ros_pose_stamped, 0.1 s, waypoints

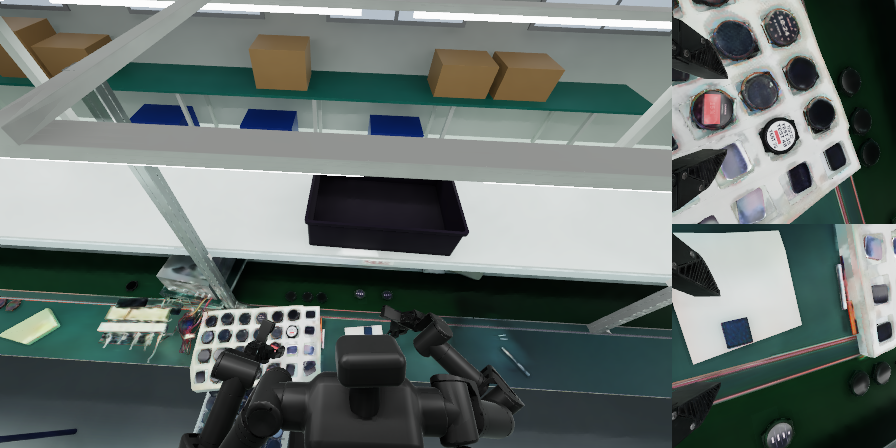R 354 -125 77, 15 50 -85, 98 -19 6, 84. L 241 324 99, 44 -15 -88, -33 -95 0, 74. Camera -75 75 1310, 63 1 -78, 5 -100 2
right_pose: {position: {x: 0.3542, y: -0.1248, z: 0.0773}, orientation: {x: -0.739, y: -0.617, z: -0.224, w: 0.149}}
right_gripper: {position: 0.0842}
left_pose: {position: {x: 0.2414, y: 0.3237, z: 0.0994}, orientation: {x: 0.957, y: -0.160, z: 0.237, w: 0.038}}
left_gripper: {position: 0.0736}

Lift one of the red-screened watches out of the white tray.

right_pose: {position: {x: 0.3547, y: -0.0844, z: 0.0526}, orientation: {x: -0.681, y: -0.707, z: -0.136, w: 0.134}}
right_gripper: {position: 0.0844}
left_pose: {position: {x: 0.2408, y: 0.3215, z: 0.0862}, orientation: {x: 0.968, y: -0.167, z: 0.182, w: 0.032}}
left_gripper: {position: 0.0730}
